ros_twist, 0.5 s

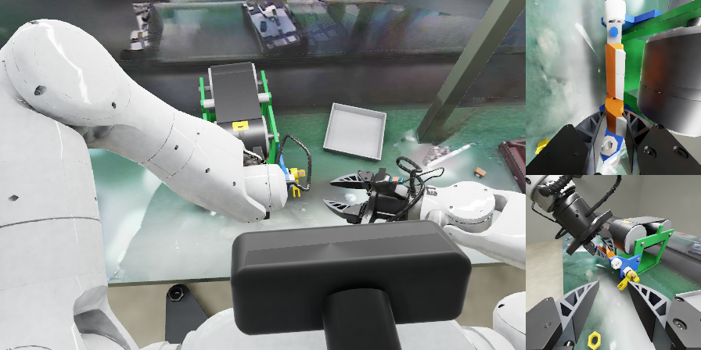R 360 -127 170, 42 81 -41, 89 -46 0, 46. L 424 19 137, 54 -12 -84, 84 8 53, 23. Camera 11 48 872, 50 -3 -87, -5 -100 0

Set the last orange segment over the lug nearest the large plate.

right_twist: {linear: {x: 0.000, y: 0.000, z: 0.000}, angular: {x: 0.00, y: 0.00, z: 0.00}}
right_gripper: {position: 0.047}
left_twist: {linear: {x: 0.004, y: 0.009, z: -0.010}, angular: {x: 0.02, y: -0.01, z: 0.02}}
left_gripper: {position: 0.000}
